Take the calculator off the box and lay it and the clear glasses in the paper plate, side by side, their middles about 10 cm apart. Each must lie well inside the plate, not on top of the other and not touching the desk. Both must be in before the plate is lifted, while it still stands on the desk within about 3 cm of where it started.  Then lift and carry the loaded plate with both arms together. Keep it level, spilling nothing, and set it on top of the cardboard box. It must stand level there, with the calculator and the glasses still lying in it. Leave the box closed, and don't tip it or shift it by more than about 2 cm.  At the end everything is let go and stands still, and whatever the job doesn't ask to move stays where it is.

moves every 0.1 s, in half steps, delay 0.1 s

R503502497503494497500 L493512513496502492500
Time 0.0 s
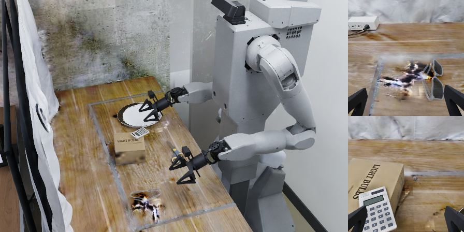C534 R461792686413538469466500594089e611779735 L502793571413538469467501594089e650779629

R507506492505488491500 L487512523492504487500
R513508488510480484500 L477530545487510476491
R514504484513474481500 L470538549482512468491
R516504480514468479492 L461550560477514462488
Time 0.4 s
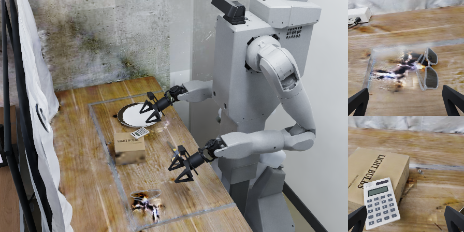C534 R463794685420547463458499591089e608779740 L500799579418548470472511595083e648780627

R516504478514464478492 L457552561476514460493
R509512476516466478492 L447554542480512467492
R501516475515470482500 L438554520483510475500
R486518474508482490500 L443538492490504488500
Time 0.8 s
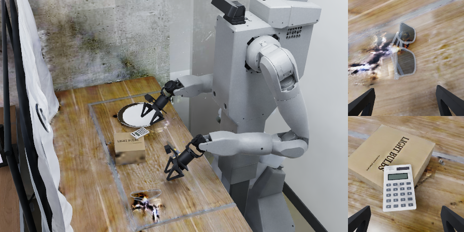C534 R467795679438563452438499579079e596779753 L493813592430565471488530595070e639784619

R478524484504494495500 L453524483e451512500
R484518492e475502506 L473506486e475506510
R496508492e487498508 L489496496
L494490506
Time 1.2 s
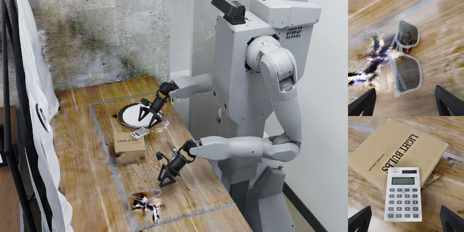C534 R464799676444566450434500575079e588780756 L486819588433567467490536593069e630786617

L495490502
L496492501
L498494499
hold
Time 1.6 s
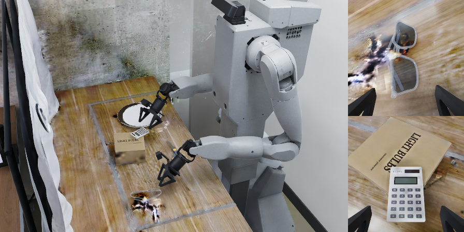C534 R465799676444566450434500575079e587780756 L486819589433567468490535593069e630786617

hold
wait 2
R490510492 L486514493
R481522482 L472530488
R472526477 L463538485
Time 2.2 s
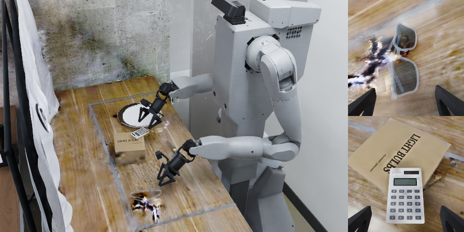C534 R463800675444566450434500575079e586780756 L485820589432566468490534593069e629786617

R472528477499500502500 L462538482
R476520483499500502495e476504496 L469526485500500500495
R484516486499500502495e479502499 L478518490500500500495e474504514
R490512488500498500492 L484514492500500500492e480502520
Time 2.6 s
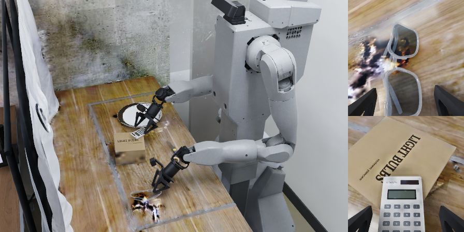C534 R459805671443566450434500575075e582782754 L479827586432567469490534593065e623788617

R488512492500500500492 L486512497500500500492
R491508497500500500492 L489506502500500500492
R497504497500500500492 L496502499498500499492
R501500498500500500492 L498500499498500499492
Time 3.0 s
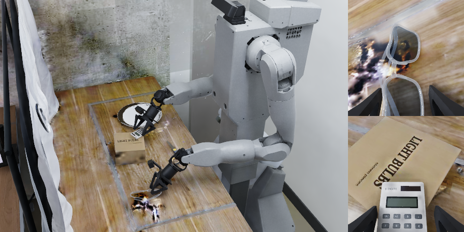C534 R457806670443566450434500575064e580782753 L477828585432567469490534594053e620788619

R501500496500500500492 L500500500498500499492
R501500498500500500492 L500500500500500500492
R501500498500500500492 L500502500500500500492
R500500500500500500492 L501500498500500500495
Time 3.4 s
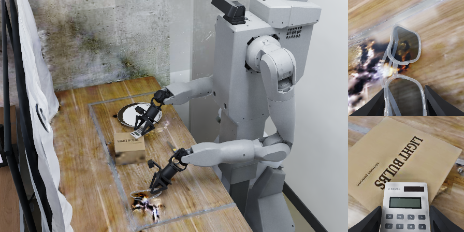C534 R457806670444566450433500575054e580782753 L477828585432567469490534594044e620788619

R500500500500500500495 L500500500500500500495
R500500500500500500495 L500500500500500500506
R501488498500500500506 L500480500
R500476500 L500460500
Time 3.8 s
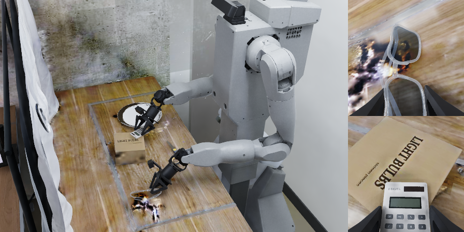C534 R457806670444566450433500575054e579782753 L477828585432567469490534594044e620788619

R499458502 L501430498
R498444499 L496406499
R498448499e482496515 L497418497e492500504
R499462497e481496517 L496438494e490500511
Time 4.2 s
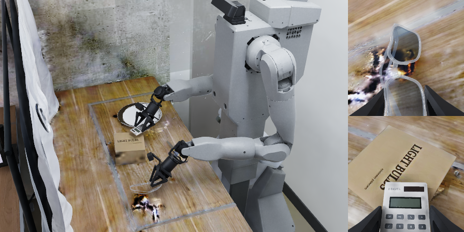C534 R457799669444566450434500575054e578782753 L477815585433567469490534594044e620788618

R499482504 L499470497
R499494502 L500494506
hold
hold
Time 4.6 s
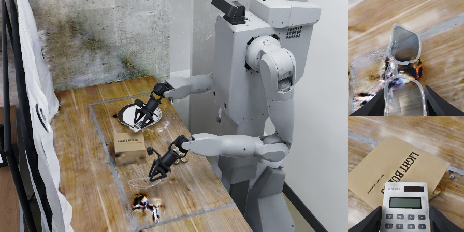C534 R457796670443566450434500575054e576782756 L476809584432566468490535593044e619788619

hold
R494502521500492500500 L501494515500506500500
R490506541500486500500 L498486529500512500500
R478510584504476501500 L496476552500520500500
R471520615506472502500 L497464556498524499500e509500482
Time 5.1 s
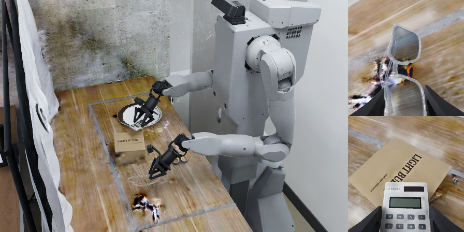C534 R457794671447564445429502571054e574780760 L476809589431567472494533594044e619788618

R472526637504460499500e442392666 L496454571497530501500e505500474
R466528660504454499500e434372672 L494448583499534502500
R462526671504448499500e429364662 L491450601499540502500
R465520651504456499500e441382630 L496470545496522501500
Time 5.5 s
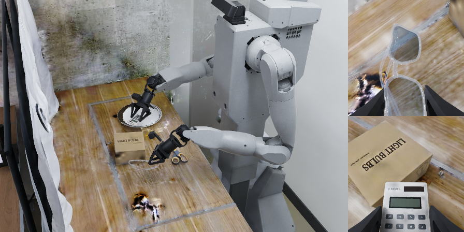C534 R453797686455564438419500559054e568770778 L475802605427567488514532594044e621788613

R459520672504452499500e435376621 L494472540495520502500e490500488
R456520688504446499500e427376608 L493474572497528501500e485500488
R454524700506442500500e421382591 L492476616502542501500
R452540706506444500500e420404563 L489476609501542503500
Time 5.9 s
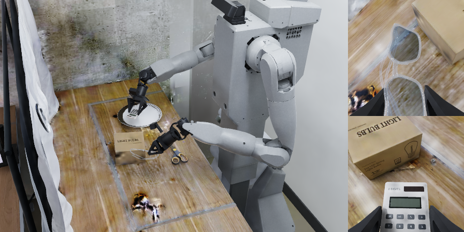C534 R448801708473564428407501536054e558754795 L475797622427568504535533588044e618788607

R450552703506448502500e417430536 L487482591497538503500e467502486
R450578658506470502506e436478500 L487490589497536503500e465502502
R463596597503486503500 L489494607499538502500
R482586538499496502506 L494498619502540501500
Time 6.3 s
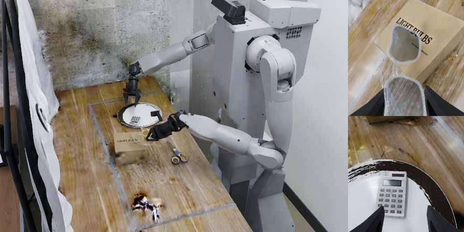C534 R441810737492567426401500511049e547743802 L473793638428566520554535576044e613788604

R500500500500500500500 L500500500500500500500
R500500500500500500506 L500500500500500500500
R499500504 L507508511
R488514515502502501506 L514510543503514497500
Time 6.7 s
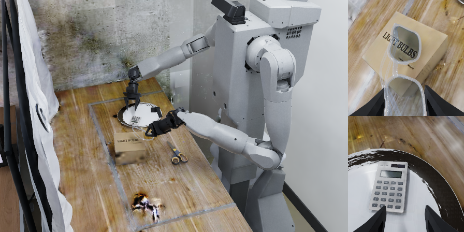C534 R440818740494566425400500508044e545747798 L473794650432567530564534569044e609788604

R501506504 L497496501
R505504498500500500506 L493494489
R504504499 L498496499
R503504499500498500506
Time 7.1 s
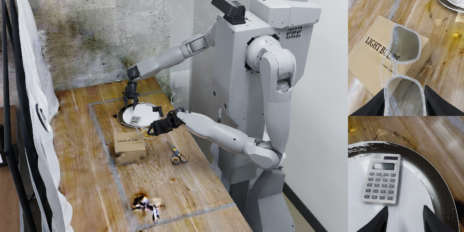C534 R439819742492566426400499509039e544747798 L474796653434568533567531567044e609788604

R504504501
R500500500500500500506
hold
R500500500500500500506
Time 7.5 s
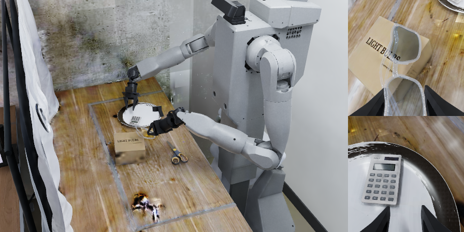C534 R439819742493567426400499509035e544747798 L474795653434567533567532567044e609788604

hold
R500500500500500500506
hold
R500500500500500500506
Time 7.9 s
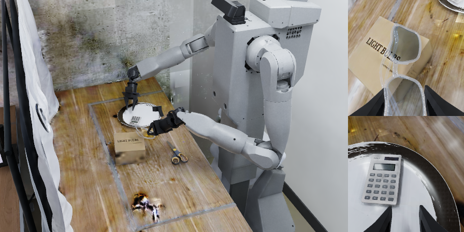C534 R439819742493567426400499509030e544747798 L474795653434567533567532567044e609788604

hold
R500500500500500500506
hold
R500500500500500500506
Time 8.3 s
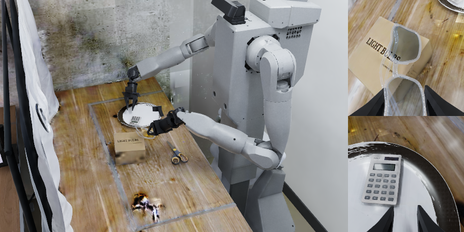C534 R439819742493567426400499509027e544747798 L474795653434567533567532567044e609788604

hold
R500500500500500500506
hold
R500500500500500500506
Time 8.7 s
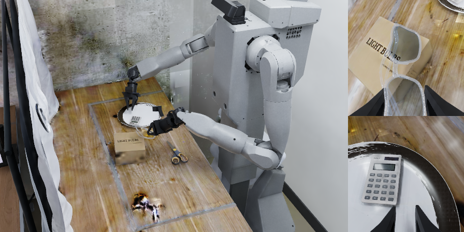C534 R439819742493567426400499509022e544747798 L474795653434567533567532567044e609788604

hold
R500500500500500500506
hold
R500500500500500500506
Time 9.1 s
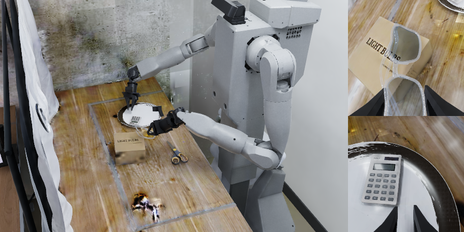C534 R439819742493567426400499509017e544747798 L474795653434567533567532567044e609788604

hold
R500500500500500500506
hold
R500500500500500500506
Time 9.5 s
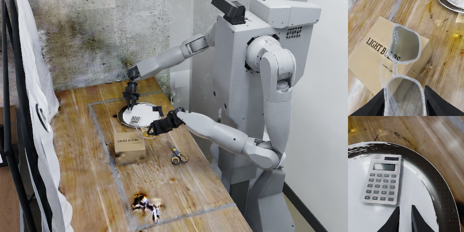C534 R439819742493567426400499509014e544747798 L474795653434567533567532567044e609788604

hold
R500500500500500500506
hold
R500500500500500500506
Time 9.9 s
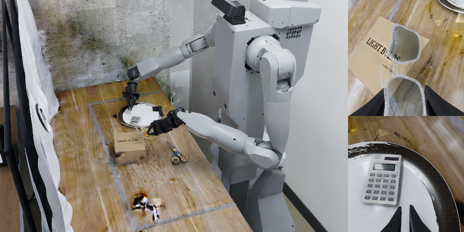C534 R439819742493567426400499509009e544747798 L474795653434567533567532567044e609788604

hold
R500500500500500500506
hold
R500500500500500500506
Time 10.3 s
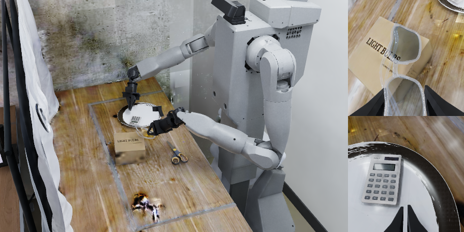C534 R439819742493567426400499509004e544747798 L474795653434567533567532567044e609788604

hold
R500500500500500500506
hold
R500500500500500500506
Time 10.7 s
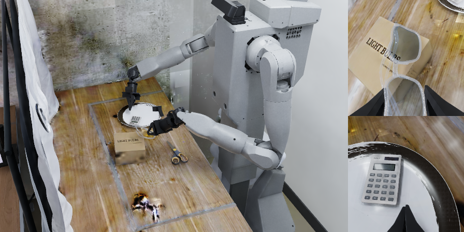C534 R439819742493567426400499509000e544747798 L474795653434567533567532567044e609788604

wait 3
R509502493500502500518
R516502485500504500518
R527506478501504498535
R532506477499504497525
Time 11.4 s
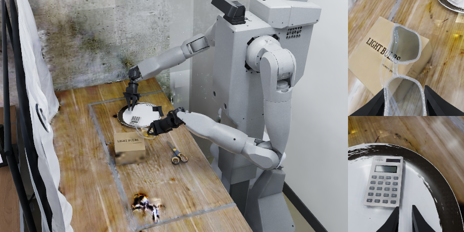C534 R440819741492567426400499510015e545747799 L474795653434567533567532567044e609788604

R522504485498504499514
R519504488500504500525
R515504486501504498524
R515502486499502497514
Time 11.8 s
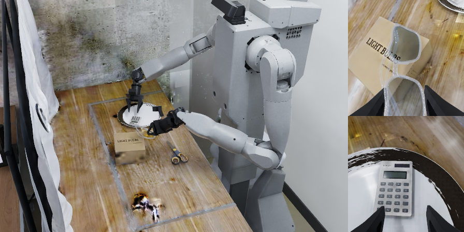C534 R444820737490567426401499513054e549747800 L474795653434567533567532567044e609788604

R512502490
R512502491500504500516
R512502490500504500516
R517504489500502500510
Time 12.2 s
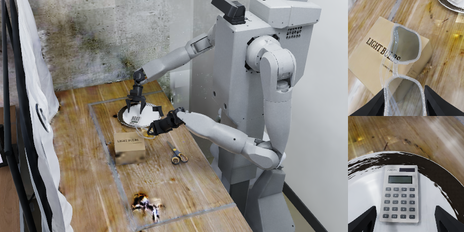C534 R446820735489567426401499514071e551747800 L474795653434567533567532567044e609788604

R512504491
R508502496
hold
hold
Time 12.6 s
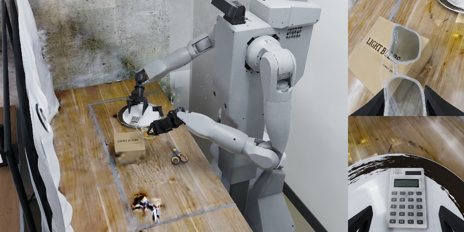C534 R448821733489566426401499515076e553747800 L474795653434567533567532567044e609788604

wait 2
R497508490
R496516482498502499500
R495522473
R489520471
R489516477500502500495
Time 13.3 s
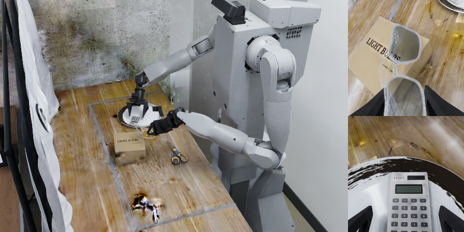C534 R449824730489566425401500515076e553750798 L474795653434567533567532567044e609788604

R488510481500502500495
R492510482499500502492
R491510484499500502492
R495506490500500500492
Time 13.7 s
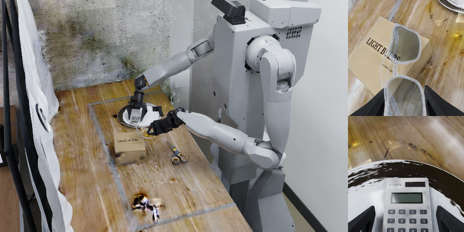C534 R447826727488566426401500516070e552752796 L474795653434567533567532567044e609788604

R496500494500500500492
R496498499499500502492
R496498499499500502492
R496498499500500500492
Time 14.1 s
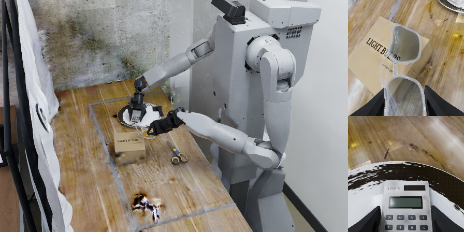C534 R448828725488566426401500516057e551753795 L474795653434567533567532567044e609788604

R498498499500500500492
R496498499500500500495
R500500500500500500495
R498492499500500500506
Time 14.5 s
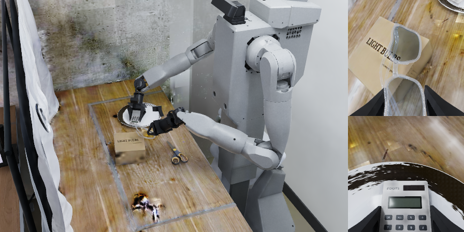C534 R447827725488566426401500516054e551753795 L474795653434567533567532567044e609788604

R500486500
R499480502
R502476501
R504480499
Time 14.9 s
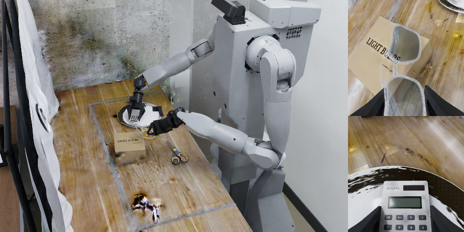C534 R446825725487565425401500517054e551753795 L474795653434567533567532567044e609788604

R505486504
R505494504
R503498503
R504502501
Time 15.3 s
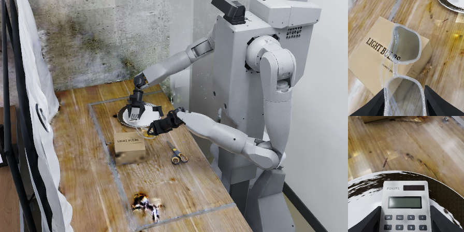C534 R446822725487565426401500517054e551752796 L474795653434567533567532567044e609788604

R504502501
R503502503
R503500503
R504500501
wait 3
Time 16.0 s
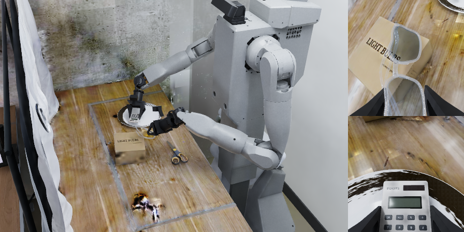C534 R447823725487566426401500517054e552751796 L474795653434567533567532567044e609788604

hold
R494502517 L499500510500504500500
R488502534500496500500 L498500523500508500500
R479502552500494500500 L497498537500514500500
R469502568502494501500 L496498545500518500500e480502525
R464496566501494503500 L494498559500524500500e472502530
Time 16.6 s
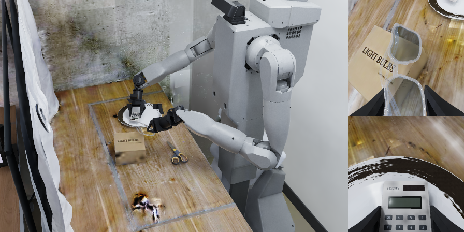C534 R446824731491566425401502513054e550750797 L474794658436567538571533562044e607788604

R464496564501494503500 L490496571500524500500
R472506547 L495498590501530498500
R482516532 L488492581500530500500
R492518512 L484492579501530503500e448496522
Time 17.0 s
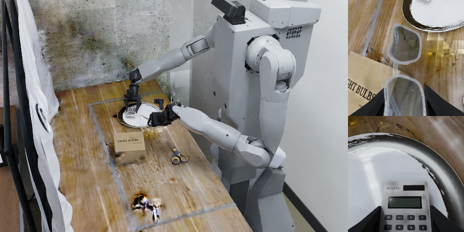C534 R441824743492566426401501511054e545749797 L474795673445567549582533548044e600788607

R496516501 L487494583502530501500e449496529
R495506496499498502518 L491498590500528500500
R496502494499498502518 L495498592500530500500
R497500497499498502512 L489498585500530500500
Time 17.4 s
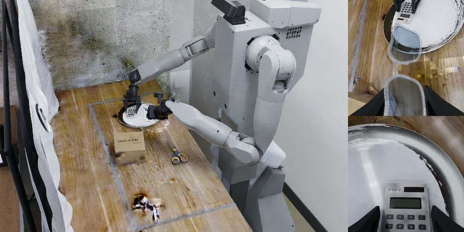C534 R440826745493566426401500510064e544749796 L472795690456567559590533529044e590787611

L485500582502528501500
R500480506 L485510582500526500500
R501462515 L493520585500526500500e441484521
R506444532503492510500 L494532581501526498500e446484519
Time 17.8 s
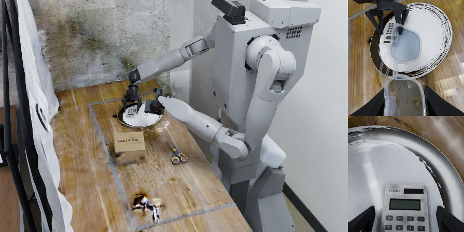C534 R440825745493566425400500509070e544748797 L471796706468567567594533511044e579785616

R510440548508484520500 L491540571500522500500
R513462552512476532495 L487544555500516500500
R517490547514472539495 L493546555500514500500
R524506539514468539492 L496542545501512498500e469488510
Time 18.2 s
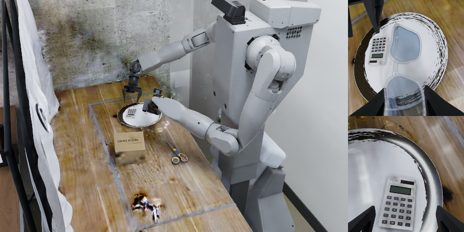C534 R439814752490567426401485500069e547741803 L469803717477567570594534499044e571782620

R528510535514468539495 L498538535501508498500e470488502
R524508539514468539493 L493524519
R523504538514470539500 L490516511499502502500
R518502538514470539494 L497510508
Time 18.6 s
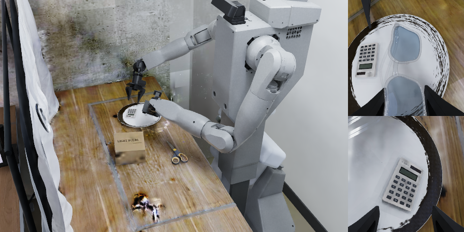C534 R443815759486570430412458476060e551736807 L470812725482567572594533493044e567780622

R519500535511468540500 L500500506e485494488
R521504535512468538493 Le483494481
R524508534510470538495 L497500497
R529512532510470538493e522464523 L491502490
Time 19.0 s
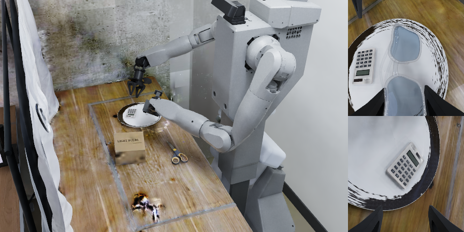C534 R443811768477572434441436451051e557735809 L470812728484567573594533491044e564779621

R530510536512470538500 L498504493
R525504543517466542493e513446530
R517494547517462547500e510450527 Le485494482
R522496546517460548494e508446526 Le484492479
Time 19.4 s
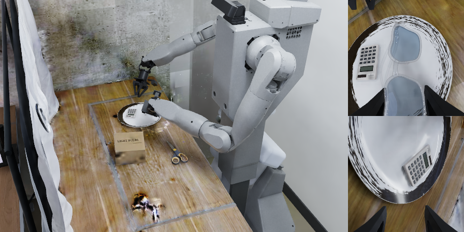C534 R447814772473570434462429441044e562732812 L469812726482567572594534492044e564779621

R525500547518458549500e506446525 L495500496
R528510542517460547494e504458518 L489496494
R523518536516464540500
R508528513510482520500 L507502505
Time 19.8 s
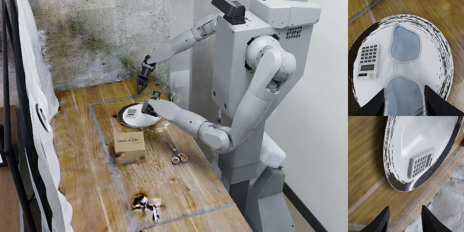C534 R449812779466565432506430429035e562724815 L468812726482567572594533492044e562778618

R495536490504494506500 L503502503e486494485
R486516485 Le486494485
R484494492 L496498494
R485488499e503508497 L495498496
